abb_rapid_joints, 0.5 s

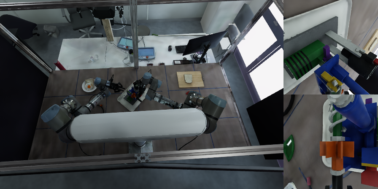R joints 41 -41 84 -86 144 16, 454 -13 196, -32 32 -89, 66 -59 -46, 31. L joints -52 -134 -48 -203 -146 -141, 555 156 199, -12 -84 -53, 54 -51 67, 24. Camera -192 -6 1651, 42 -3 -91, -7 -100 0
T_ROB_R: MoveAbsJ [41.4,-41.5,84.0,-85.8,143.5,16.3], vmax, fine, tool0;
T_ROB_R: g_MoveTo 30.9;
T_ROB_L: MoveAbsJ [-52.4,-134.4,-47.5,-203.1,-146.0,-141.4], vmax, fine, tool0;
T_ROB_L: g_MoveTo 24.3;

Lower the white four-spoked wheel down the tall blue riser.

T_ROB_R: MoveAbsJ [42.0,-41.3,84.7,-87.1,143.9,15.7], vmax, fine, tool0;
T_ROB_R: g_MoveTo 31.6;
T_ROB_L: MoveAbsJ [-52.8,-134.0,-47.9,-203.4,-146.4,-141.7], vmax, fine, tool0;
T_ROB_L: g_MoveTo 23.6;
